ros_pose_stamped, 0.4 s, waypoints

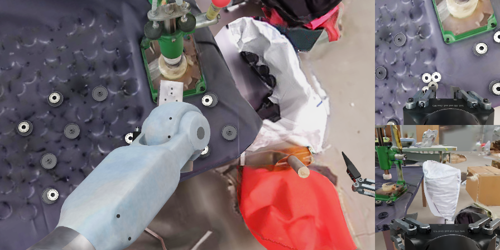R 412 -210 110, 95 14 -29, 15 -99 0, 103. L 546 177 39, 19 14 -97, -35 -91 -20, 28. Camera 291 183 1215, 22 -7 -97, -31 -95 0
right_pose: {position: {x: 0.4121, y: -0.2104, z: 0.1101}, orientation: {x: -0.801, y: -0.059, z: -0.594, w: 0.044}}
right_gripper: {position: 0.1034}
left_pose: {position: {x: 0.5461, y: 0.1767, z: 0.0389}, orientation: {x: -0.975, y: 0.189, z: -0.081, w: 0.088}}
left_gripper: {position: 0.0283}

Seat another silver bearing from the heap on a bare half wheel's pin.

left_pose: {position: {x: 0.5534, y: 0.1940, z: 0.0368}, orientation: {x: -0.962, y: 0.238, z: -0.065, w: 0.113}}
